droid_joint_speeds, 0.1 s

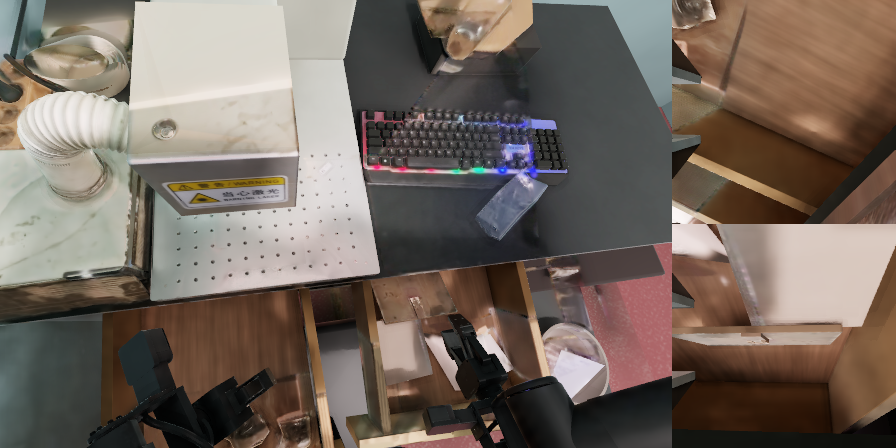R joints 162 -119 -64 -114 -17 49 -80, 97 -291 -119, 84 2 -54, 54 2 84, 48. L joints 57 23 -4 -140 92 43 50, 67 88 -43, 12 -45 -88, 44 -77 46, 39. Camera 157 28 497, 28 -17 -95, -14 -98 14

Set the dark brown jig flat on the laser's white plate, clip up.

[0.00, 0.00, -0.01, 0.00, 0.01, 0.01, 0.01, 0.55, 0.00, 0.00, 0.00, 0.00, 0.00, 0.00, 0.00, 0.63]
